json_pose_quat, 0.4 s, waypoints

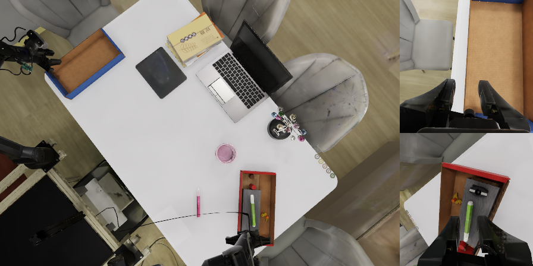R 489 -505 133, 35 -22 -91, -78 47 -42, 22. L 317 572 89, 44 1 -90, 0 -100 -1, 32. Camera 533 -142 1063, 6 7 -100, 77 -64 0
{"right": {"position": [0.489, -0.505, 0.133], "rotation": [0.104, -0.481, 0.850, -0.185], "gripper": 0.022}, "left": {"position": [0.317, 0.572, 0.089], "rotation": [0.003, -0.974, -0.002, -0.227], "gripper": 0.032}}

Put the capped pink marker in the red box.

{"right": {"position": [0.466, -0.461, 0.126], "rotation": [0.051, -0.696, 0.696, -0.170]}, "left": {"rotation": [0.004, -0.974, -0.002, -0.227]}}
